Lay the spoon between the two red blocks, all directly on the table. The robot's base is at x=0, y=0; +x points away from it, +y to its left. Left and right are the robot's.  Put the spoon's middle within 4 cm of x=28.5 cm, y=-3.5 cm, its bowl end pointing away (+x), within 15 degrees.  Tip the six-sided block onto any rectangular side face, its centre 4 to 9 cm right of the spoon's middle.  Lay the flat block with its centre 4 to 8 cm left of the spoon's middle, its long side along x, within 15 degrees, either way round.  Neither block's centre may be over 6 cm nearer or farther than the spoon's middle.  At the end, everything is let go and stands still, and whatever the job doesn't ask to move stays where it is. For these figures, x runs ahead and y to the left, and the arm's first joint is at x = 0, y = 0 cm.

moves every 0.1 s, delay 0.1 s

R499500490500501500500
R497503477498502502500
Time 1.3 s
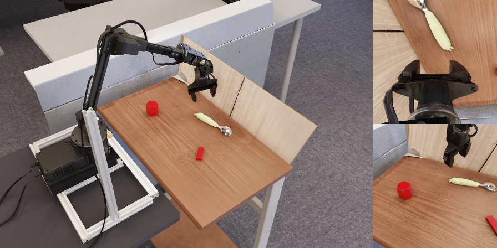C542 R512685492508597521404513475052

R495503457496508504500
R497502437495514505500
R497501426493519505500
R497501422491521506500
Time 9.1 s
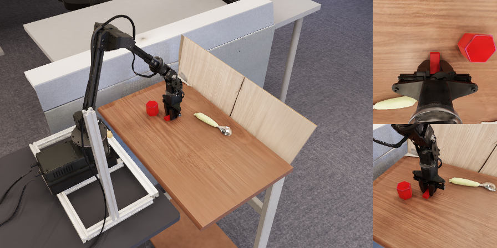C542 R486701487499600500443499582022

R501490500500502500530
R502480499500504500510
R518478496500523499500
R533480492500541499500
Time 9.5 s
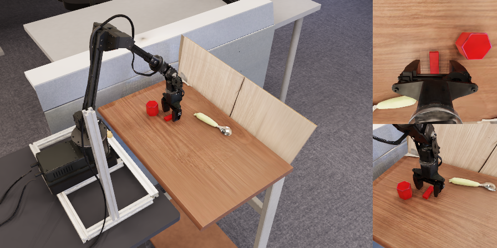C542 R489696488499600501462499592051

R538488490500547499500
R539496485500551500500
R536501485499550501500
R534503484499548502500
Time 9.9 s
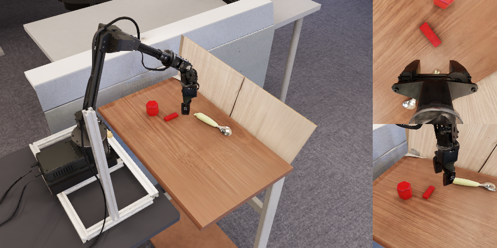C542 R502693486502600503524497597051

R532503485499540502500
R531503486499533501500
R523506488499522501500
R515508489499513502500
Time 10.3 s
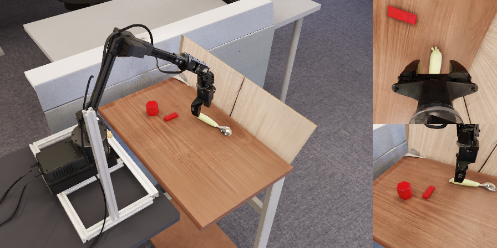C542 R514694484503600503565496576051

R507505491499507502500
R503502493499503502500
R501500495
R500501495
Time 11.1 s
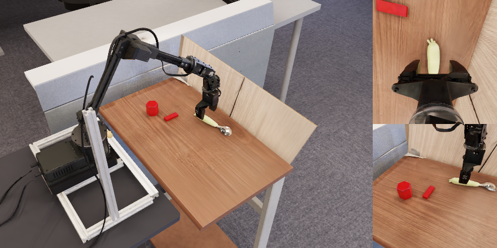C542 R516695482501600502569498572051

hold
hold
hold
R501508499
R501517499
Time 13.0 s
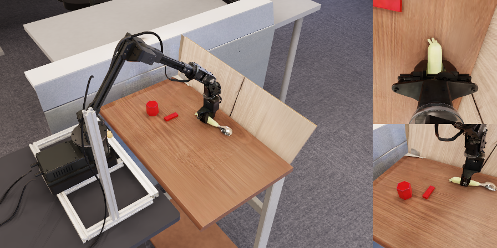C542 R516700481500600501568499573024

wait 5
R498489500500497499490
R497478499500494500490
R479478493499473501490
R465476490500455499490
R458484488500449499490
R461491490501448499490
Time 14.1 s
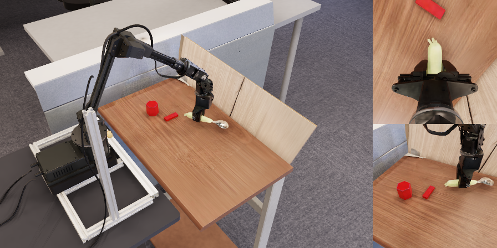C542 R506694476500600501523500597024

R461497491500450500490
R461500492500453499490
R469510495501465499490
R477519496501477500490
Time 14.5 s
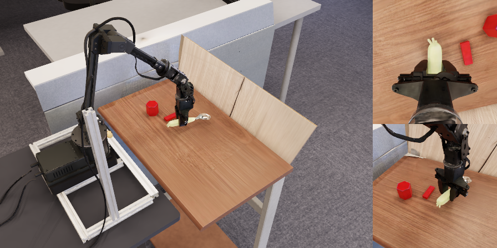C542 R491697471501600501457500590024

R487519499500488500490
R493516501499496501490
R497509503
R496504502
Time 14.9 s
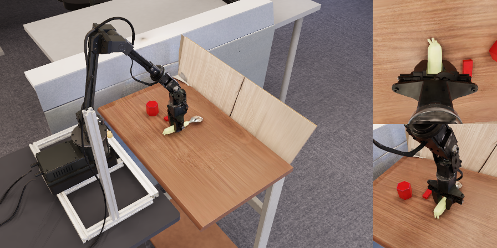C542 R490701470502600501451500587024

R497501502
R497501502
R498501503
R497501503
R497501502
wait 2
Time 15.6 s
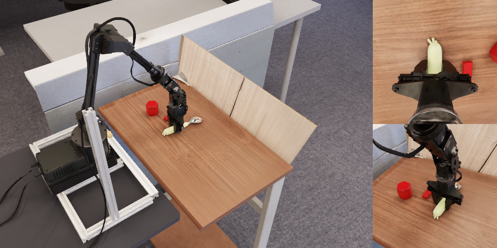C542 R490701471502600501451500587024

hold
hold
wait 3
R500500499500500500529
R500500500500500500529
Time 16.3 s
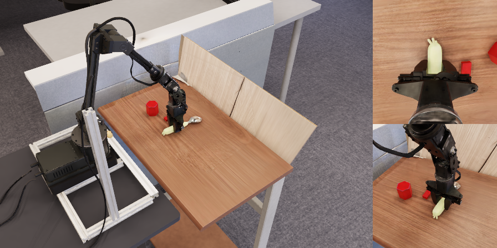C542 R489701471502600501450500587028

R500490500500501502524
R501479501500502503506
R492465509498510515500
R488455518497517524500
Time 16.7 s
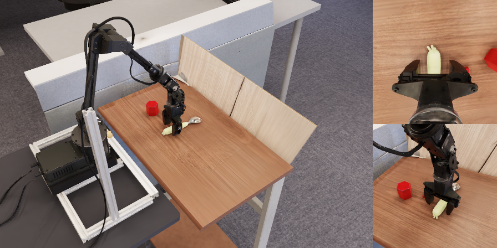C542 R485697471487599497455497589051

R481465531494521531500
R471481539490523537500
R470494539489517533500
R471502534489511528500
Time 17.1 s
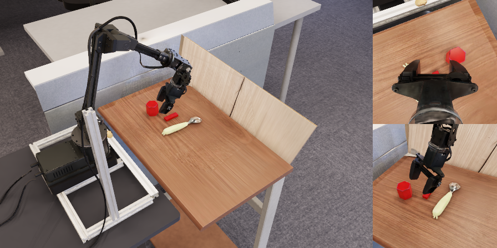C542 R475686485444583498487494599051

R480503524493506517500
R488505515496502509500
R495501507499501504500
R499498502
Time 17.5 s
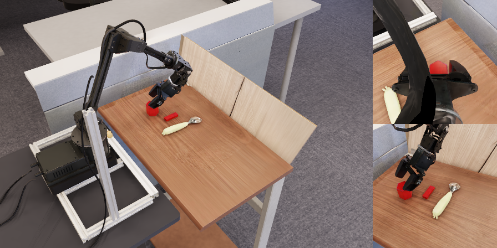C542 R469688491431572496494499600051

R501497501
R501497501
R501497501
R501497501
R501498501
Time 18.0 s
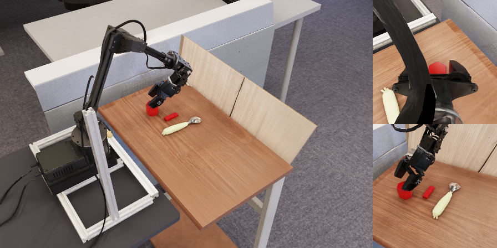C542 R469688492430572496494499600051

hold
hold
R501507500
R501515501
R501521501
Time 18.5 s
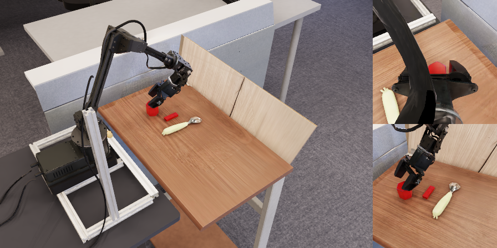C542 R468689492429571496494500600051

R501525501
R501520501
R500514500
R500508500
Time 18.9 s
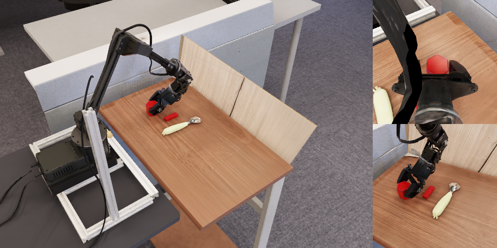C542 R468696492429570496494501600051

R501504500
R501502501
R501502501
R502502500
R502502500
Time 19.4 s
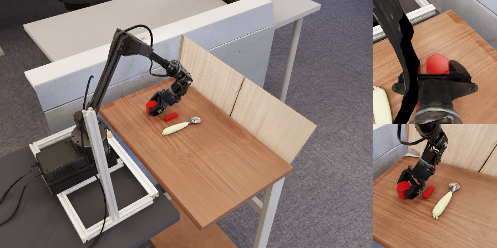C542 R468697492429571496494500600051

R501501501
hold
hold
R500501500500500500460
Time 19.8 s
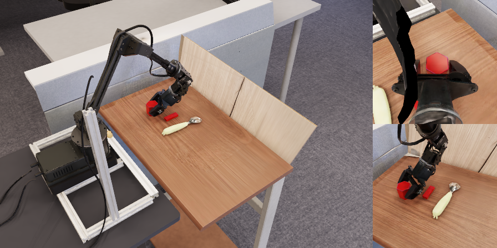C542 R469697492430571496494500600051

R500500500500500500460
R500500500499500500462
R500500500499500500465
R500500500500500500465
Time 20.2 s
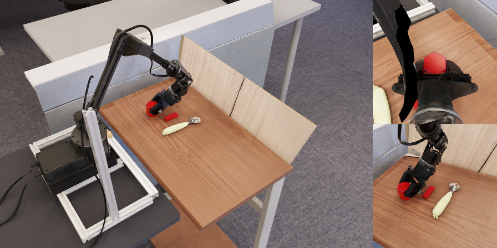C542 R469697492430571496494500600036

R499500499500500500465
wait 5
R501490500498500499490
R502480499497501498490
R515477486484504487490
R528476472471507476490
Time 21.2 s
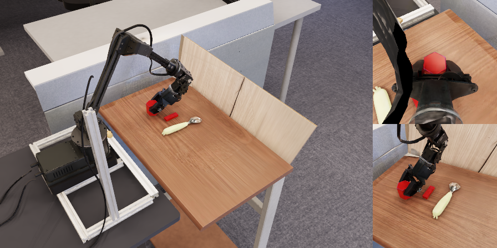C542 R471694489434575490498512599036

R532483470468510469490
R531490471470511466490
R529495472473512463490
R527496475476512460490
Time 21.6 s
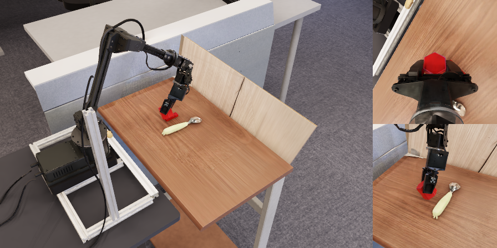C542 R486690475476587456537550578036

R526497474479511458490
R527498473482510457490
R526501473488508461490
R526504473492506465490
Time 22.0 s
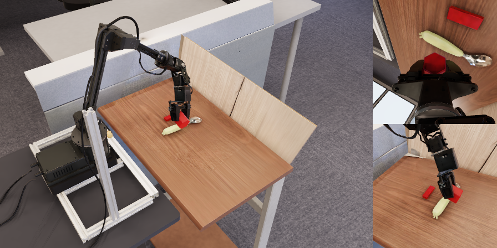C542 R498690465519576438574531560036

R517512481495504477490
R509521487497502488490
R503520493498501496490
R500517494
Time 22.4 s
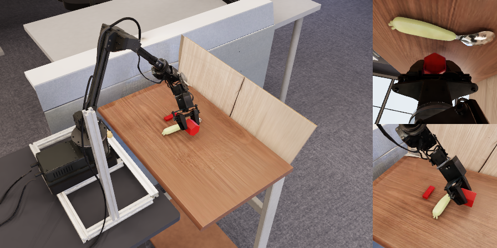C542 R502695462531570436579518558036

R500508496
R501502496
R501500496
R501499497
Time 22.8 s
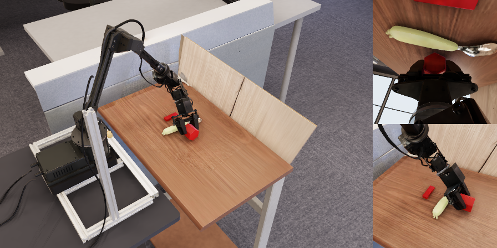C542 R502697462530570435579519558036

R501500497
R501500497
R501500497
R500500498
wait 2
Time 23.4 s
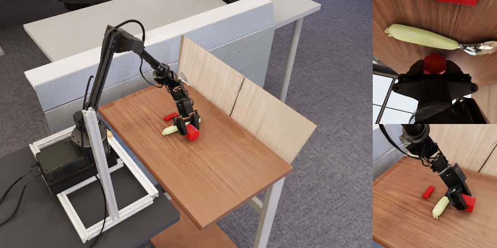C542 R502697461530570435580519558037

hold
R502500500500500500517
R504500502500500500517
R504500503500500500515
R503500503
R502490503
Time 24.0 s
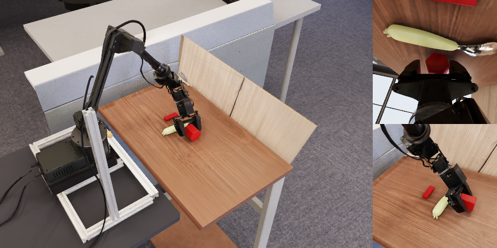C542 R503698462530570435579519558051

R501481503
R498464509
R494451518
R492453526
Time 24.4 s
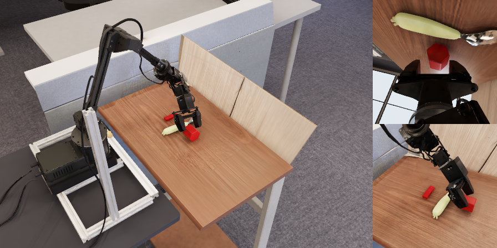C542 R502685463527568432581522554051

R490463529
R491477526
R493485520
R495492511
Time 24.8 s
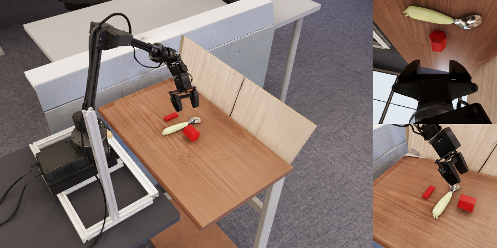C542 R500678470528569433581521555051

R497495507
R497497505
R497497504
R498497504
R498497504
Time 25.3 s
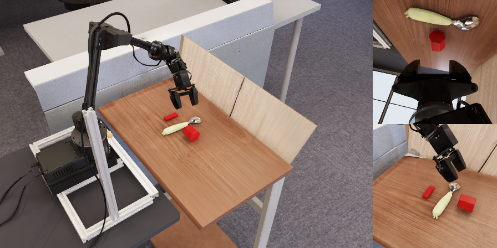C542 R500677470528569433581520556051

R498497503
R499498502
hold
hold
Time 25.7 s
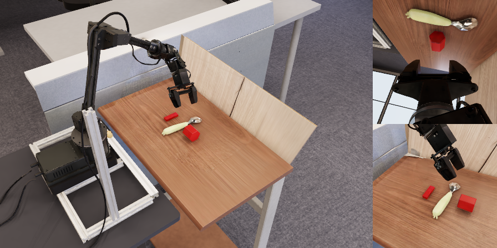C542 R499677471529569434580520556051

hold
hold
hold
hold
